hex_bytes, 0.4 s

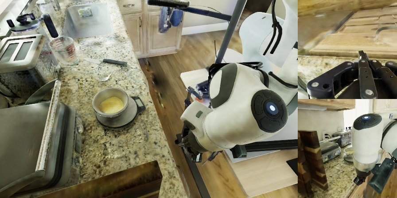R 118 527 255, -22 93 28, 6 30 -95, 0. Camera 556, 0 75 66, 100 0 0

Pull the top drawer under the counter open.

926A8C8DC78E6C67B0FFF
